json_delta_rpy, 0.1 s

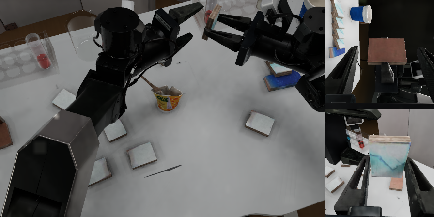R 460 -164 209, 70 71 -2, 71 -70 -13, 40. L 472 -117 217, 37 -92 -16, 4 -15 99, 74. Camera 78 73 741, 42 -14 -90, -32 -95 0

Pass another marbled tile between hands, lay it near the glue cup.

{"right": {"grip": 0.00}, "left": {"position": {"x": -1.4, "y": -4.0, "z": -1.1}}}
